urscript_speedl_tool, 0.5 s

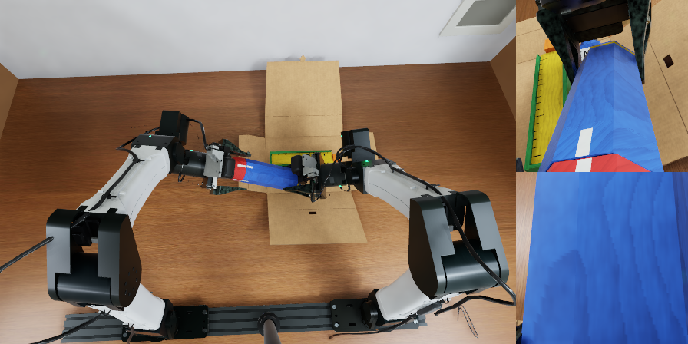R 72 694 257, -93 36 4, 4 -1 100, 53. L -39 640 255, 92 39 -2, -12 24 -96, 77. Camera 797, -1 93 37, 100 1 0

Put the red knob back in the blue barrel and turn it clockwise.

speedl(in_tool([0.020, 0.020, 0.026, 0.25, -0.56, -0.04]), a=5) # right
rq_move(224) # right
speedl(in_tool([-0.007, 0.022, -0.087, 0.11, -0.44, -0.41]), a=5) # left
rq_move(57) # left
